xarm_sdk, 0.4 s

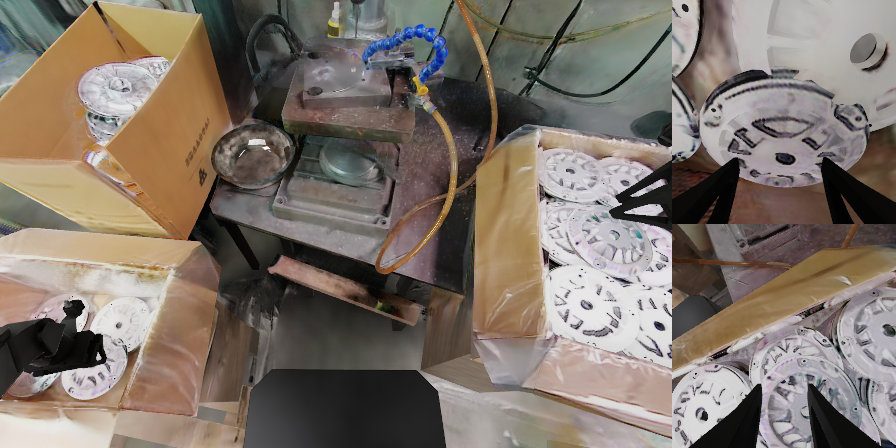R 472 -406 295, 31 41 -86, 76 -65 -4, 35. L 287 584 -61, -14 4 -99, 19 -98 -7, 63. Base. Camera 218 25 668, 51 0 -86, 1 -100 0
right.set_servo_cartesian([472.1, -406.0, 294.8, -177.3, -30.8, 48.2])
right.set_gripper_position(295)
left.set_servo_cartesian([286.7, 583.8, -61.3, -176.1, 7.5, 11.6])
left.set_gripper_position(535)
base.move(0.0, 0.0, 0.0)

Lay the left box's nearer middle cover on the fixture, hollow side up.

right.set_servo_cartesian([470.8, -365.7, 331.2, -176.4, -39.4, 44.9])
right.set_gripper_position(300)
left.set_servo_cartesian([286.5, 585.0, -72.3, -176.0, 7.5, 11.6])
left.set_gripper_position(542)
